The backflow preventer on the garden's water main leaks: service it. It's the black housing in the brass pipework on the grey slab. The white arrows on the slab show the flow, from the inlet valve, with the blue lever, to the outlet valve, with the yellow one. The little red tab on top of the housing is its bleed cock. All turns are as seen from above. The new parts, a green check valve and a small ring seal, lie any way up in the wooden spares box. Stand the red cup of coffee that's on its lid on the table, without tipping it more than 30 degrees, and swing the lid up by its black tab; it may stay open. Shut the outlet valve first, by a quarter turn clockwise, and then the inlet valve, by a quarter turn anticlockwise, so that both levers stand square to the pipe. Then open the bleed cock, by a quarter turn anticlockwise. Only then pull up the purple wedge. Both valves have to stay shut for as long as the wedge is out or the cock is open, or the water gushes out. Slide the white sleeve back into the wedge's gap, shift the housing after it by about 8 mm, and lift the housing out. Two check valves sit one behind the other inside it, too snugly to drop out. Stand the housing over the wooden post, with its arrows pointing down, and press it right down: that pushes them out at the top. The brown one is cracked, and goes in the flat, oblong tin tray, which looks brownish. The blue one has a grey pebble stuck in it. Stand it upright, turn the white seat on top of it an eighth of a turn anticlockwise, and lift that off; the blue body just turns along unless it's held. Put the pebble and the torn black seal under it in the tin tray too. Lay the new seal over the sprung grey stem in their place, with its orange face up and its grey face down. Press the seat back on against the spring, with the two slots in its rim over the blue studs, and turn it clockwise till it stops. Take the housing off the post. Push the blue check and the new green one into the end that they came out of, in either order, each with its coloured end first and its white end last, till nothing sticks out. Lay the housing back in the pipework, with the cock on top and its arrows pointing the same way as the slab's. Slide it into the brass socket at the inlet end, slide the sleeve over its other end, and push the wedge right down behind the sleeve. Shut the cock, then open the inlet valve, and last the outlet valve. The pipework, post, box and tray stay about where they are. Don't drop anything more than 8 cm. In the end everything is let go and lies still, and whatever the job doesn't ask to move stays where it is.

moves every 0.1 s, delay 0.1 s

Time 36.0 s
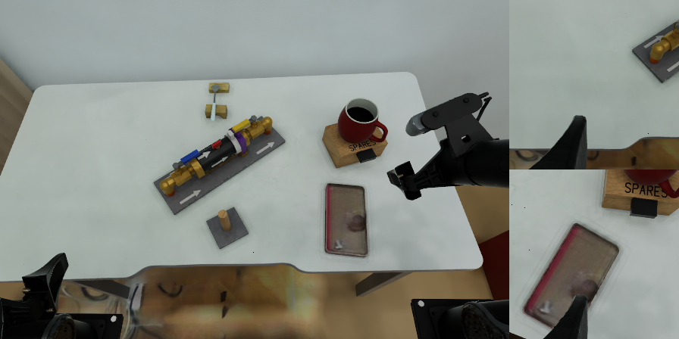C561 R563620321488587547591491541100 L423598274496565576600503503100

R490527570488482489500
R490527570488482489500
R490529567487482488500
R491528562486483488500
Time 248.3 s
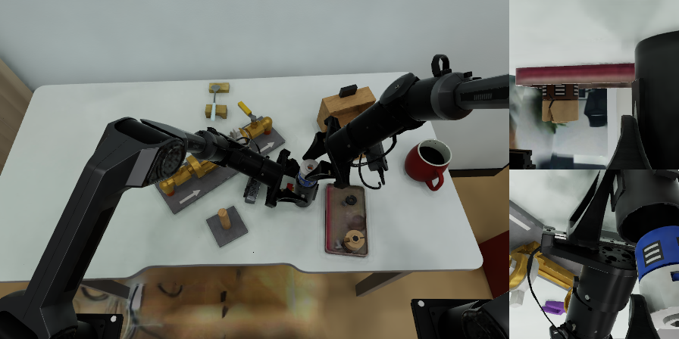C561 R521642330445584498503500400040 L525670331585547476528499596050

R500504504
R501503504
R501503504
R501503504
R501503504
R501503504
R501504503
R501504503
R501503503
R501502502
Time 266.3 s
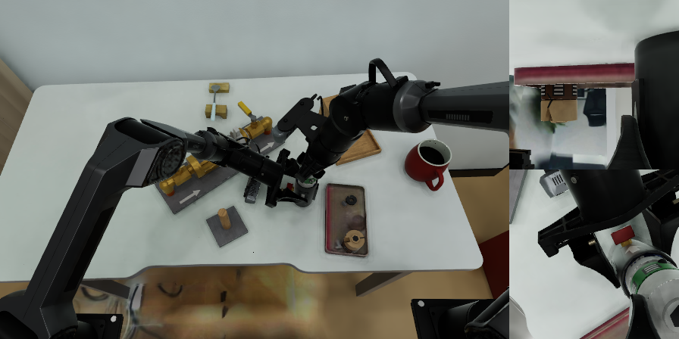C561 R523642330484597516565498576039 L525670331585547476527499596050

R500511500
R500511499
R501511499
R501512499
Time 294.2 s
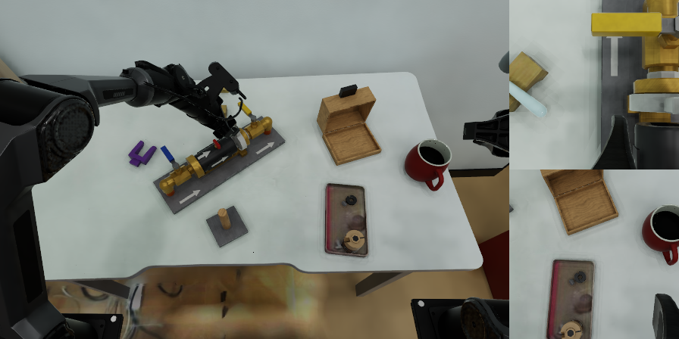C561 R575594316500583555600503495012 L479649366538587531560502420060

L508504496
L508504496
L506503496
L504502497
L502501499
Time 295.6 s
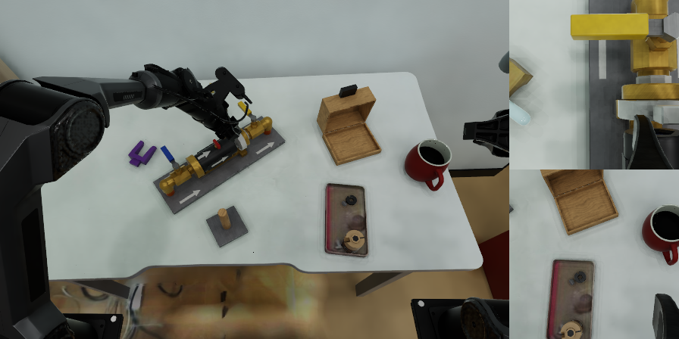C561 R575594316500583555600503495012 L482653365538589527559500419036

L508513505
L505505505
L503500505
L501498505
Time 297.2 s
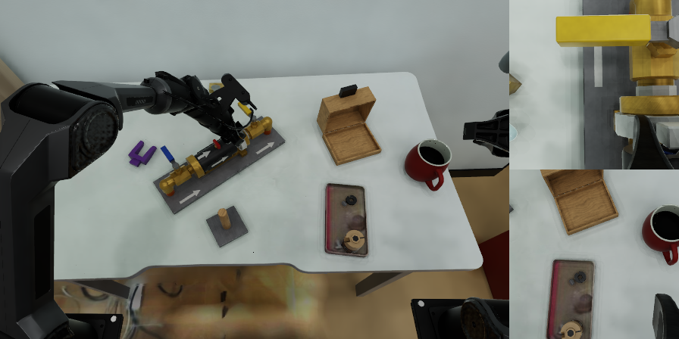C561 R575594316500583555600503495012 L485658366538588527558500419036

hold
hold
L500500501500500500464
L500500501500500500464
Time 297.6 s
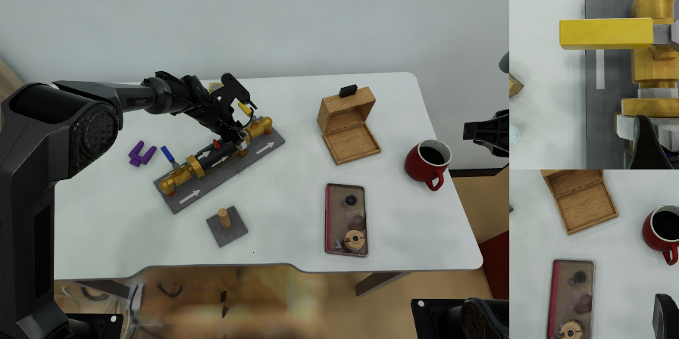C561 R575594316500583555600503495012 L485658366538588528559500419029

L500500500500500500478
L500500500499500500484
L500500500499500500484
L500500500499500500484
L500500500
hold
L500500499
L499500498
L494500495
L490501492
L486501489
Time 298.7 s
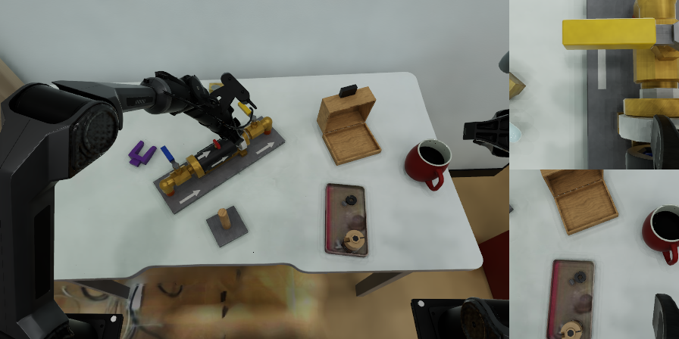C561 R575594316500583555600503495012 L484658366538588528559501419016

L484501486
L485501488
L488501489
L492501492
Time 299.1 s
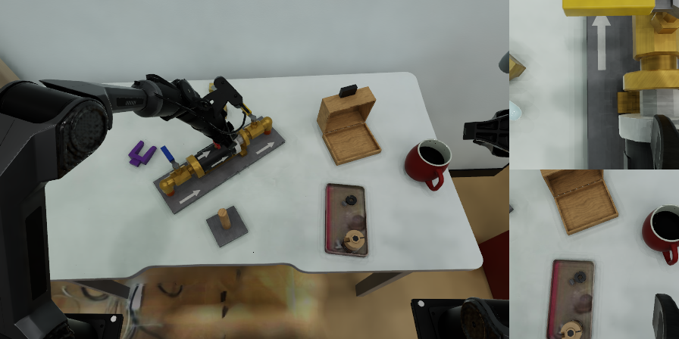C561 R575594316500583555600503495012 L481658364538588528559501419016

L493501492
L493501492
L494501492
L494501492
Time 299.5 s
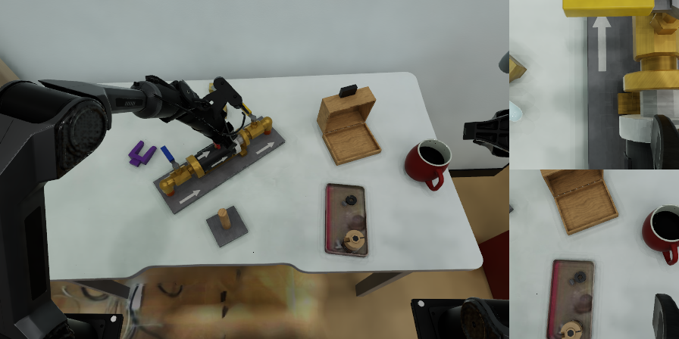C561 R575594316500583555600503495012 L481658364539587529559501419016

L494501492
L493501492
L493501492
L493501492
L494501492
L494501492
L494501492
L495501494498500501524
L496501495499500501524
L496496496499500501520
L497491497
L495477497
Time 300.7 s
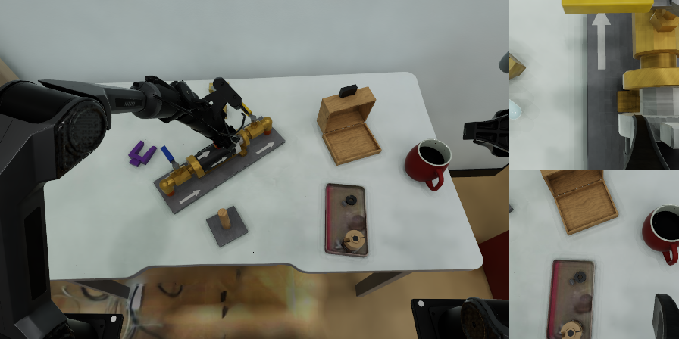C561 R575594316500583555600503495012 L481657364538588529559501419039

L494464498500500500500
L477465507504495503500
L460472517507491507500
L438487524509486511500
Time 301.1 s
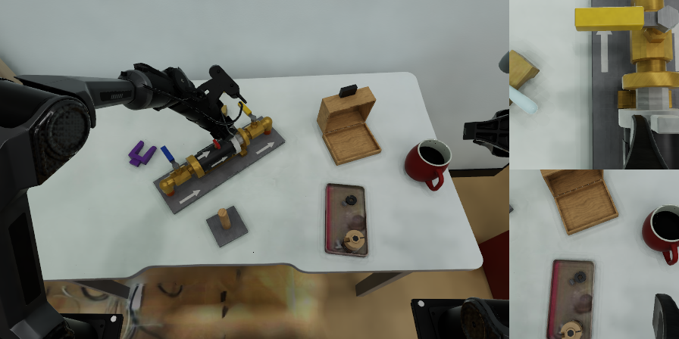C561 R575594316500583555600503495012 L479648364537587531560503420039

L423499527511483513500
L415503525513482513500
L414503523514483512500
L414502519516485510500
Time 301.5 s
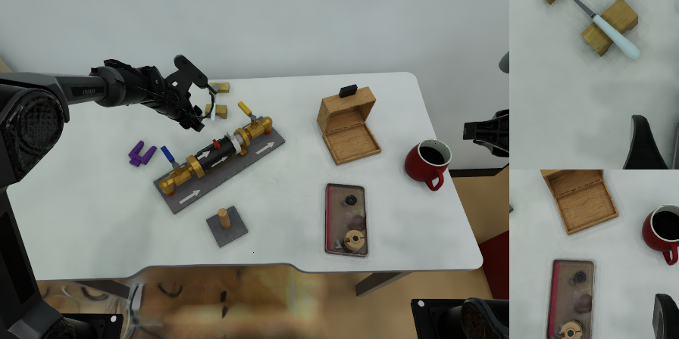C561 R575594316500583555600503495012 L455648373518587546571521433039

L415501515517486508500
L415502507516487508500
L415502501515488509500
L418506491515491507500
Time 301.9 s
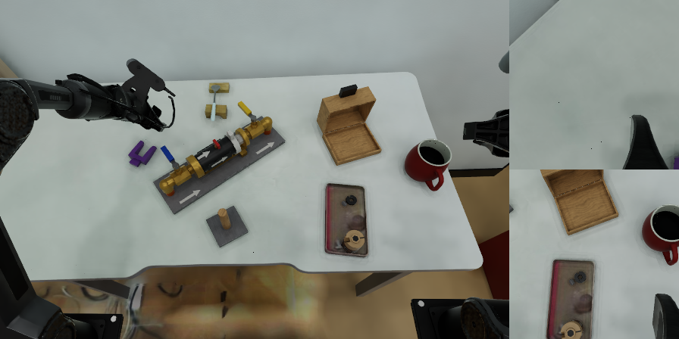C561 R575594316500583555600503495012 L428650377501579561579537451039

L422511484515493505500
L445523469513497492500
L466533457510502481500
L499539445504507468500
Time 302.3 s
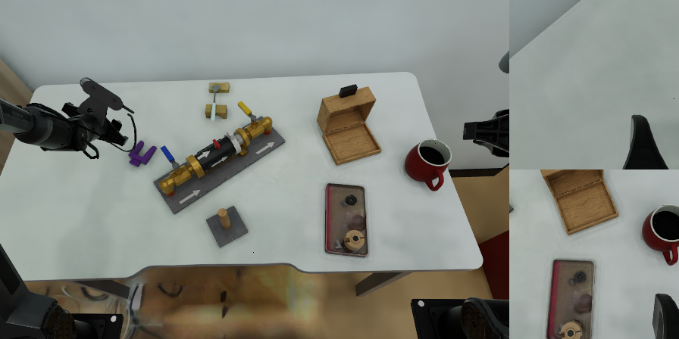C561 R575594316500583555600503495012 L404654372494568573582545464039

L522541438500510459500
L531532447497508462500
L532524457496507468500
L522511474497504481500
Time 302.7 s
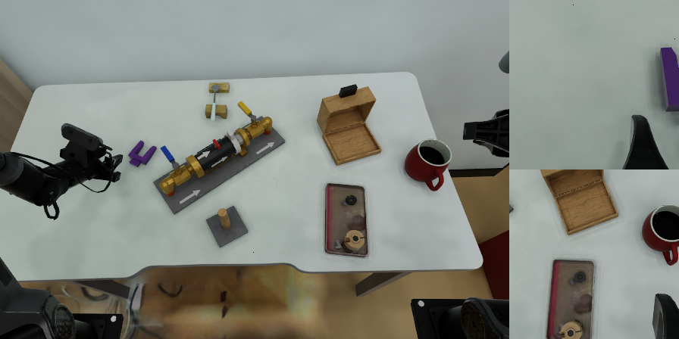C561 R575594316500583555600503495012 L407666355524564573590513459039

L513504486498502490500
L507500492499501495500
L505500494499500497500
L504500494
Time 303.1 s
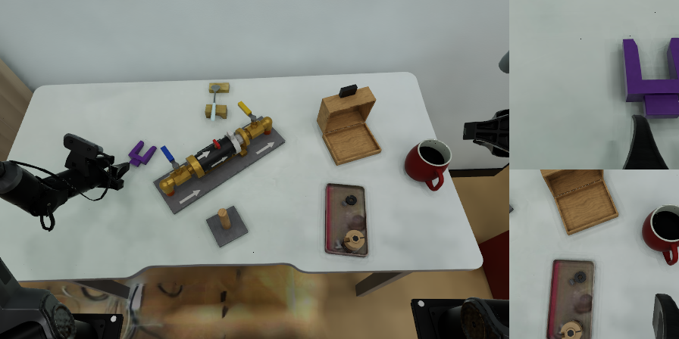C561 R575594316500583555600503495012 L410668351532563571590503457039

L504500494
L503500494
L504500494
L504500494
L504500494
L503500494
L503500494
L503500496
L502500496
L502500496
L502500496
L502500496
L502500496
L502500497
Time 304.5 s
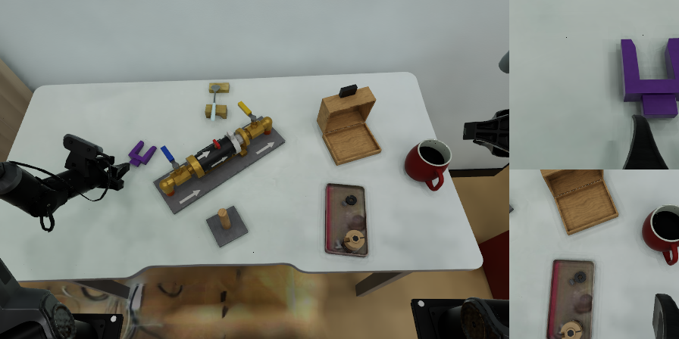C561 R575594316500583555600503495012 L410668351533562571590502457039

L502500498
hold
hold
hold
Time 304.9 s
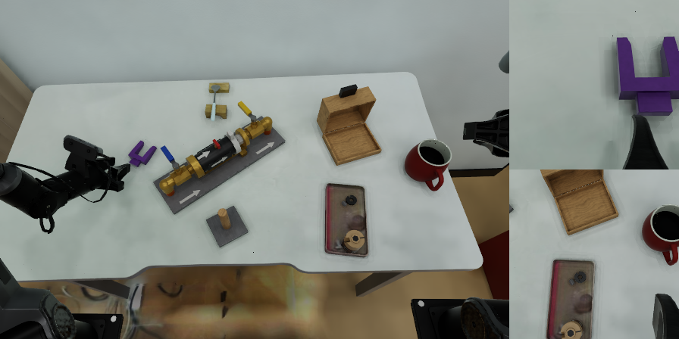C561 R575594316500583555600503495012 L411668350533562571590501457039

hold
L501503503
L502507505
L504514509
L505518514
L505519520
L505519522
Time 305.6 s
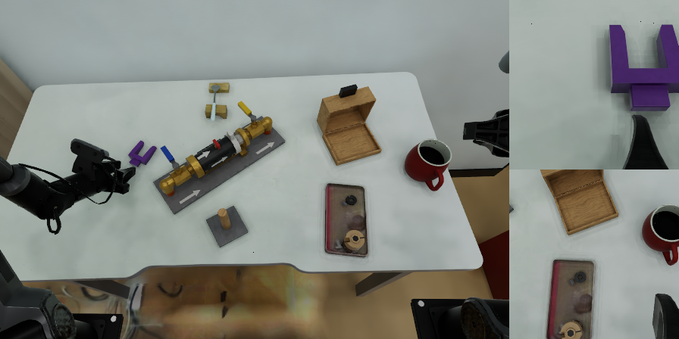C561 R575594316500583555600503495012 L413673351535563569590499456039

L503516520503500501500
L502513517
L500506512
L499501509
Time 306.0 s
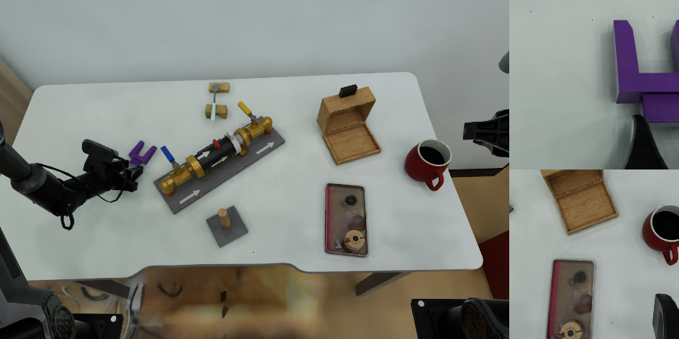C561 R575594316500583555600503495012 L415679355535563570590498456039

L498499508
L498498508
L498498507
L498499507
L499499507
L498498507
L498498507
L498498507
L498498507
L498498507
L499499505
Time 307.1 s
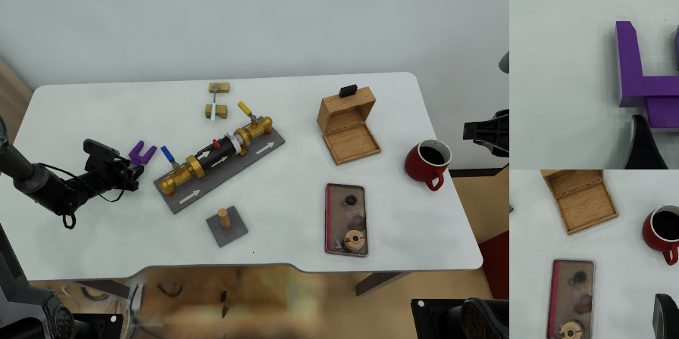C561 R575594316500583555600503495012 L415679356535562570590499456039

L499500503
hold
hold
hold
L500500500500500500460
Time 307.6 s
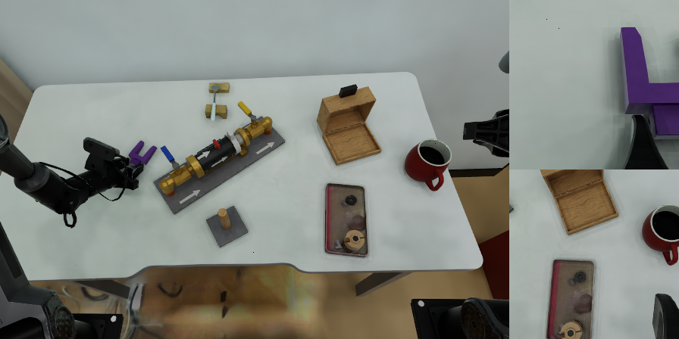C561 R575594316500583555600503495012 L414679357534562571590500456039

L500500500500500500460
L500500500500500500474
L500500500500500500475
L500495500500500500475
L500489500
L500476500
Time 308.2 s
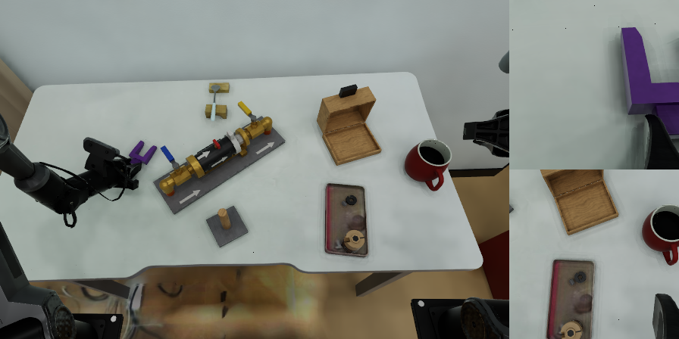C561 R575594316500583555600503495012 L414679357534562571590501456025

L501464499
L495454505500495500490
L491449511501491501490
L483443523503482500490
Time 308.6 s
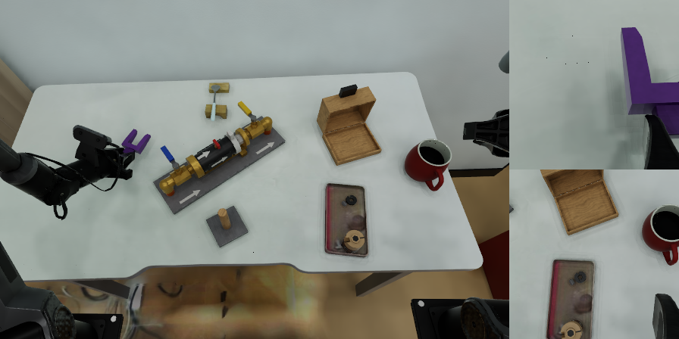C561 R575594316500583555600503495012 L413667359531560573591503459025

L476438532505474498490
L473436535506466492490
L473435536506462487490
L479436534506460480490
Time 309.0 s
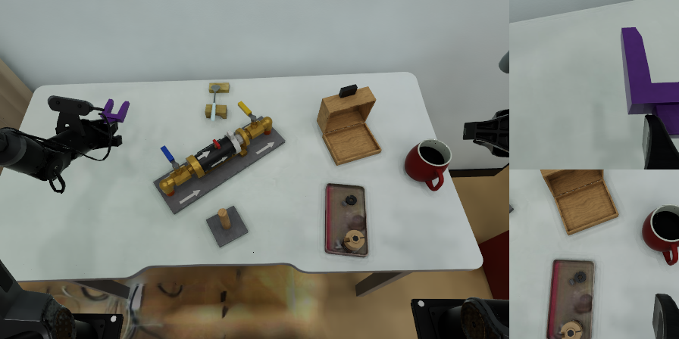C561 R575594316500583555600503495012 L406648370511555583599502485025

L486438531506460474490
L498448525505463467490
L508457520504466463490
L522468515502470459490
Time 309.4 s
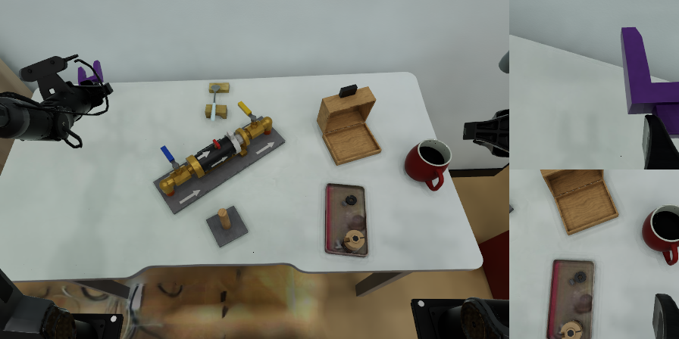C561 R575594316500583555600503495012 L403630381488550586593476527025

L532476512500474457490
L544482509498479454490
L553486508497482453490
L560490504495484452490
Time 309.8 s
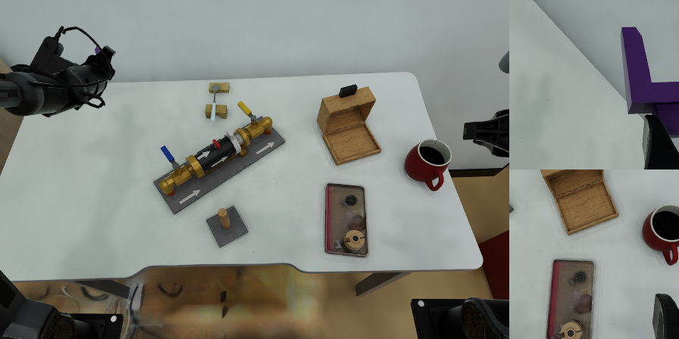C561 R575594316500583555600503495012 L414623385488556582562440551025

L564493501493485453490
L565498496489484453490
L566500493486483454490
L566505487482482456490
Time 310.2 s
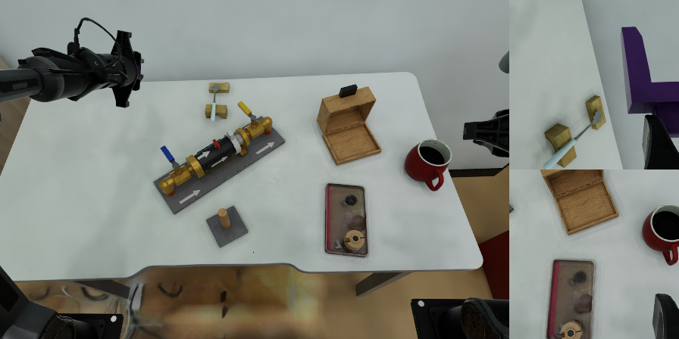C561 R575594316500583555600503495012 L434623386504565576515424564025

L566511482478482459490
L567516475474484462490
L570517471473486462490
L572517466471487463490
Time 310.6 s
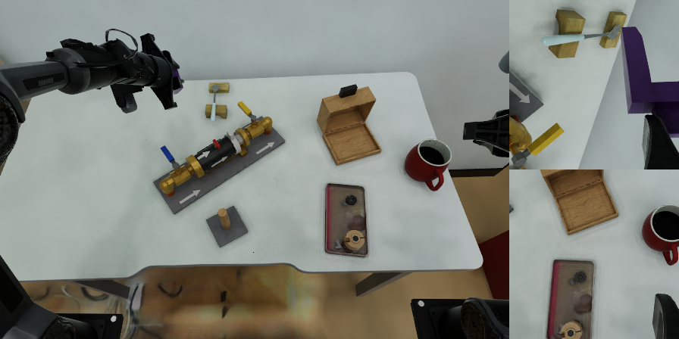C561 R575594316500583555600503495012 L455626381522575563470444577025

L574516463470488463490
L563522465472490469490
L552526468475493475490
L532524479484496485490
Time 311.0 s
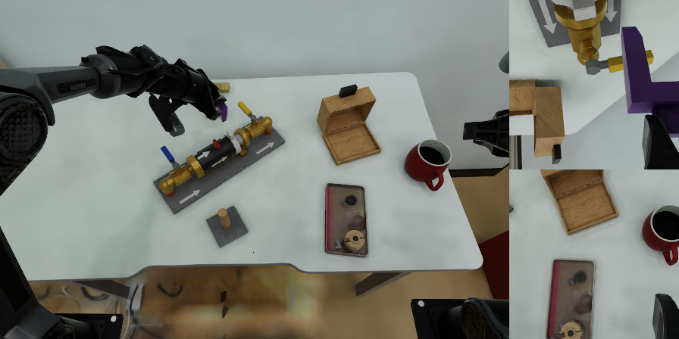C561 R575594316500583555600503495012 L477633370543579544445484582025

L516521488491498492490
L506512493496500497490
L502507495497501499490
L500503495
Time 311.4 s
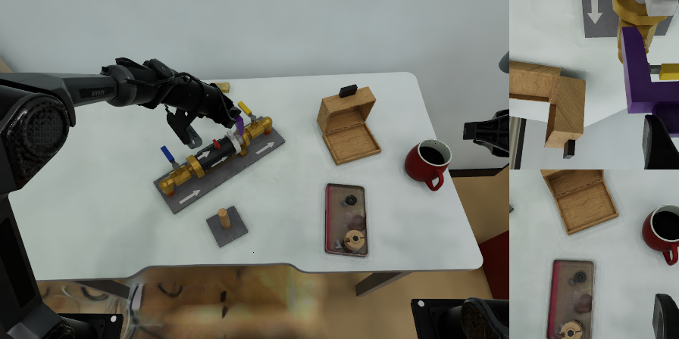C561 R575594316500583555600503495012 L483639368549578538441498581025

L500502496
L500501496
L500501496
L500501496
L500501496
L500501496
L500501496
L500501496
L500501497
L500501497
L500501497
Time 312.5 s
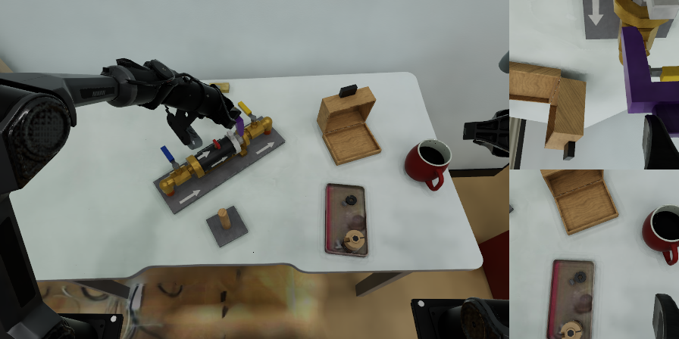C561 R575594316500583555600503495012 L483639367549578538441498581025

L500501497
L500501497
L500501497
L500501498
L500500498
L500500498
L500500498
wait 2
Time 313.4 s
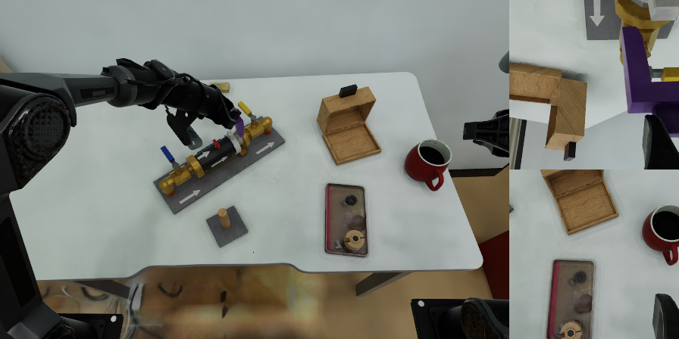C561 R575594316500583555600503495012 L483639367549579537441499581025

hold
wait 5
L500503500
L500507500
L500514501
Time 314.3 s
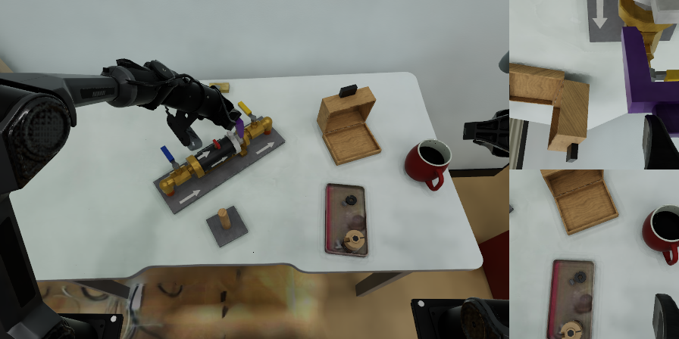C561 R575594316500583555600503495012 L483640366549579536442499581025

L500521502
L500526502
L499527502
L498527503
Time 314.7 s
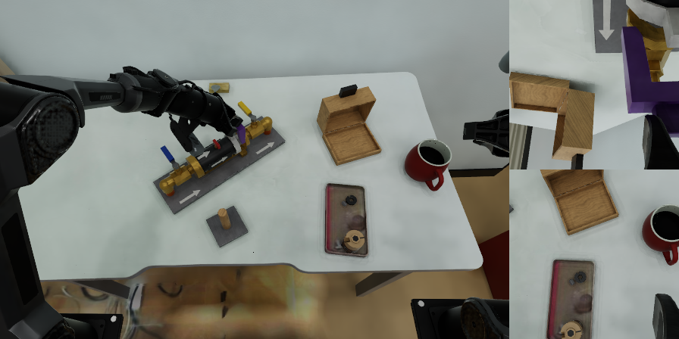C561 R575594316500583555600503495012 L484645366551579535443500582025

L498526503
L498526503
L499527502
L499528500
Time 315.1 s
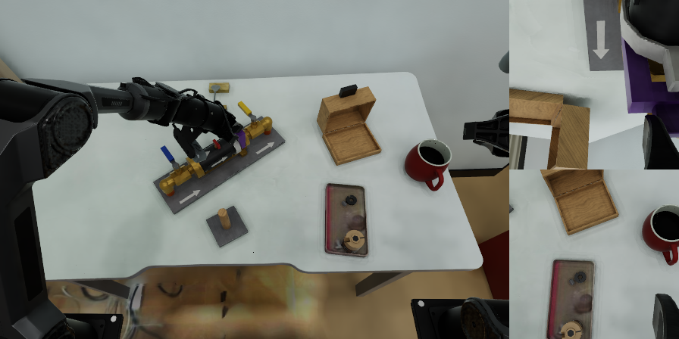C561 R575594316500583555600503495012 L483652367550578537442499582025

L499528500
L500521501
L500516501
L499514501
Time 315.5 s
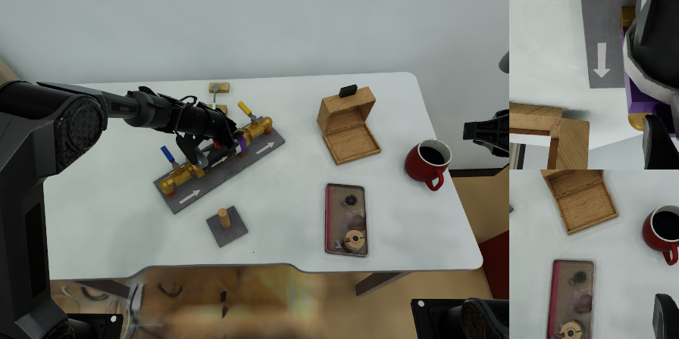C561 R575594316500583555600503495012 L483657367550578537442499581025

L499513501
L500513501
L500513501
L500513501
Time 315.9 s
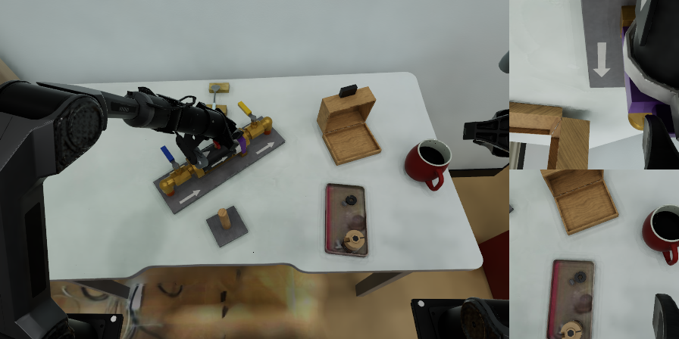C561 R575594316500583555600503495012 L483657367551578537442499581025

L500513501
L499513501
L500513500
L500514501
L499513501
L500513501
L500514501
L500511500499499501517
L500508500499500501517
L499505500499500501514
L499498501
L497485499
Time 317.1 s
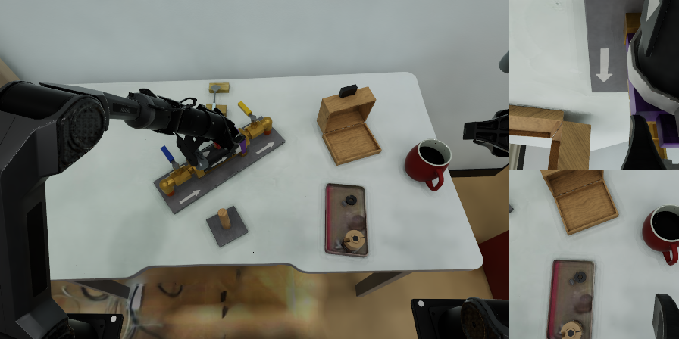C561 R575594316500583555600503495012 L483659366551578536442500581040

L495471498
L493465496502505502500
L492466495502510505500
L490480493502522511500
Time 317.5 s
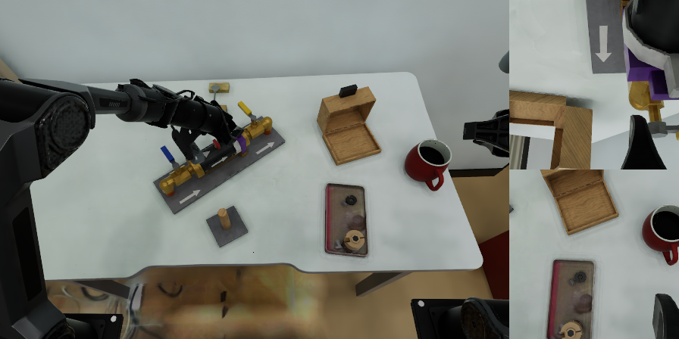C561 R575594316500583555600503495012 L482650365551578536444498583040

L489490493503530516500
L489495495504537520500
L488497496504539521500
L488500495504540522500
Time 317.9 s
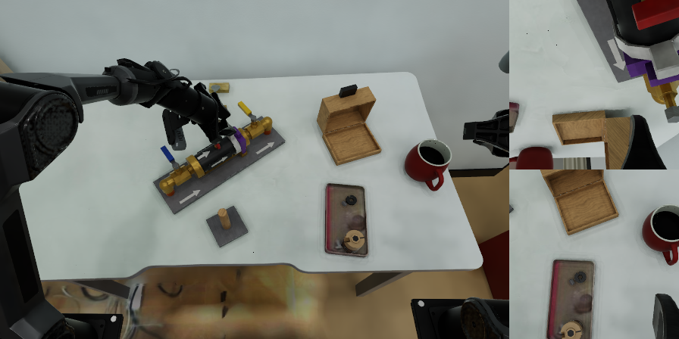C561 R575594316500583555600503495012 L480645363547586522476489597040

L488503494504540522500
L489503493504541522500
L490502493504542522500
L491501494504542522500
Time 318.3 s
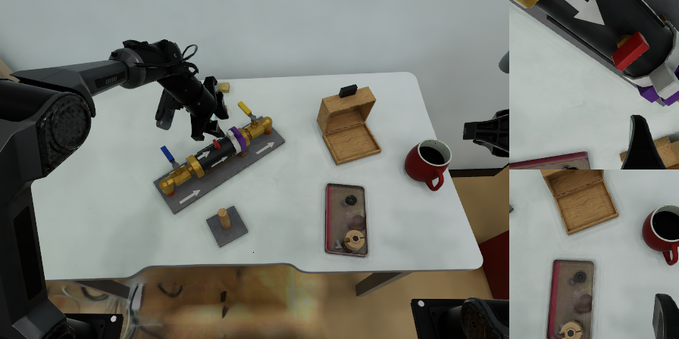C561 R575594316500583555600503495012 L476645361532594507523485596040

L490501495504542522500
L491503495504541521500
L491505496504539520500
L493508498503529515500
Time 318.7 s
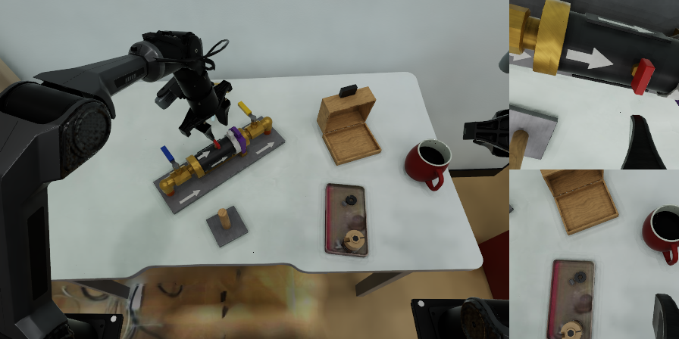C561 R575594316500583555600503495012 L473645358511599500565493576040

L496509500502520510500
L498507502501511505500
L500504503501506502500
L502502503501503500500
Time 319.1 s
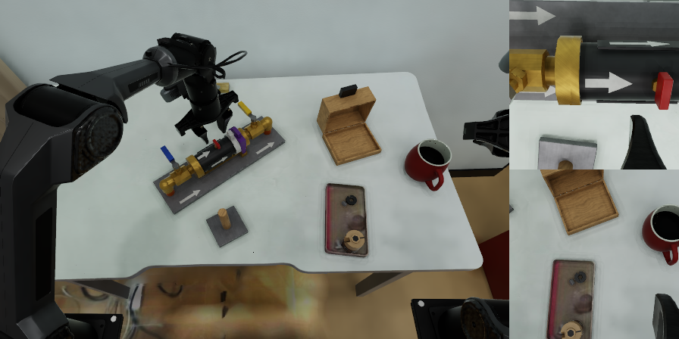C561 R575594316500583555600503495012 L471648357501600500580500561040

L502501504
L502501503
L502501503
L502501503
L503501503
L503501504
L502501503
L502500503
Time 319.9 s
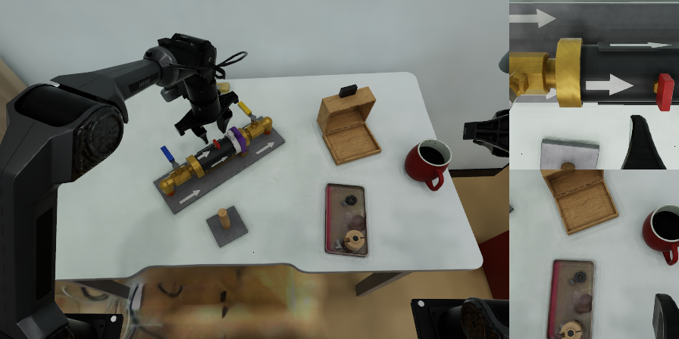C561 R575594316500583555600503495012 L471648357500600500580500560040

L502500503
L502501503
L502500503
L502500503
L502501503
L502500503
L502500503
L502500503
L502500503
L502500503
L502501502
L502501502
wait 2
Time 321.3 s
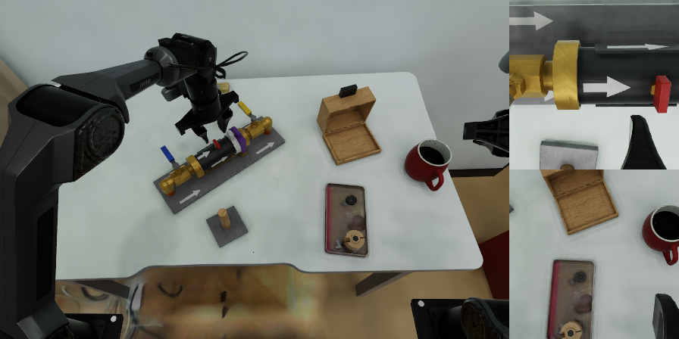C561 R575594316500583555600503495012 L472648358501600500581499559040

hold
hold
L501503500500500500489
L501506500500500500489
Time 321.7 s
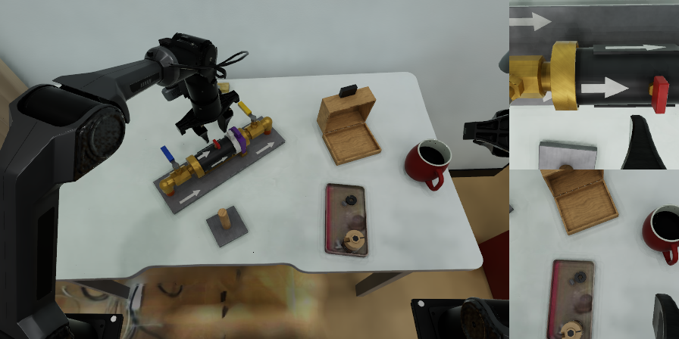C561 R575594316500583555600503495012 L472648358501600500581499559038

L500513500500500500494
L500518500
L500522500
L499524499
